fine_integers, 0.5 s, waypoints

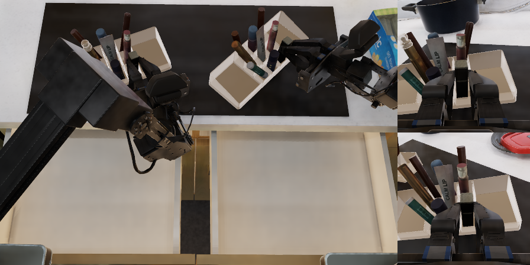R 499 -196 60, 63 72 -28, 71 -68 -16, 17. L 453 114 61, 90 42 -12, 40 -90 -17, 17. Camera -13 -8 810, 39 -1 -92, 1 -100 2
49900,-19562,5952,-20081,-7179,-13942,1657,45299,11352,6072,-20742,-2775,-17649,1725

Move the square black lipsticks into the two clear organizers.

49824,-19361,5282,-20032,-7267,-13999,232,45406,11593,5494,-20745,-2966,-17697,452
